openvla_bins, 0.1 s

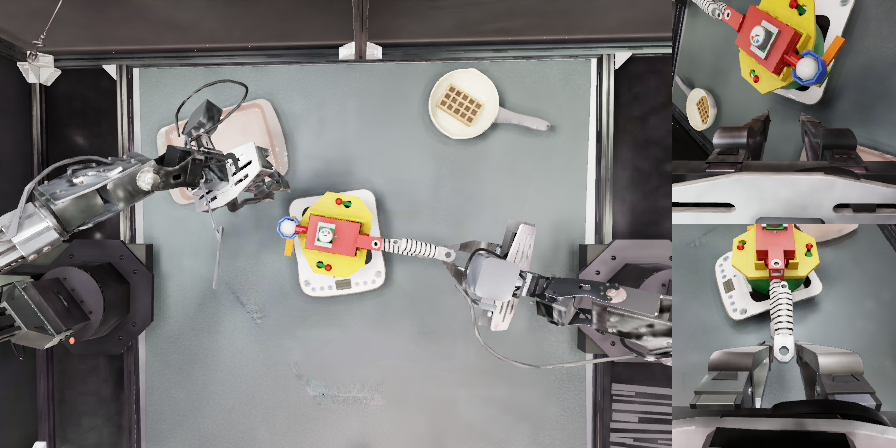R 176 49 647, -65 -21 73, 23 -97 -8, 19. L -93 -57 652, 62 3 78, -73 36 57, 29. Camera 773, -6 3 -100

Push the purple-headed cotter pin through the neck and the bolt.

128 128 128 128 128 128 0 123 125 132 124 123 130 130
